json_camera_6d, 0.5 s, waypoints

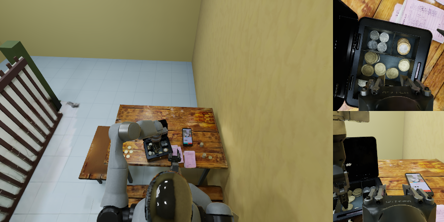R 61 290 1256, 3 -52 86, 100 5 -1, 39. L -80 311 1321, -2 66 75, 45 68 -58, 36. Camera 1252, 3 -66 -75
{"right": {"position": [0.061, 0.290, 1.256], "rotation": [0.034, -0.855, -0.518, 0.999, 0.045, -0.010], "gripper": 0.039}, "left": {"position": [-0.080, 0.311, 1.321], "rotation": [0.890, -0.327, 0.317, 0.454, 0.675, -0.581], "gripper": 0.036}}

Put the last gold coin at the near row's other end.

{"right": {"position": [0.061, 0.290, 1.256], "rotation": [0.032, -0.854, -0.519, 0.999, 0.044, -0.010], "gripper": 0.040}, "left": {"position": [-0.079, 0.320, 1.331], "rotation": [0.890, -0.328, 0.316, 0.454, 0.674, -0.582], "gripper": 0.036}}
